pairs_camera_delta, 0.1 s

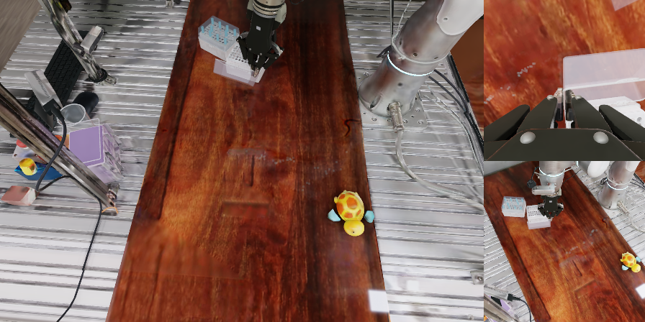R 39 -261 803, -11 50 86, -87 -46 16, 2. Camera 691, 0 -45 -89

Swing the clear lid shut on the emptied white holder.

position x=-2 y=-7 z=-3 rotation rx=-4.5 ry=-1.9 rz=+1.6 grip=-2
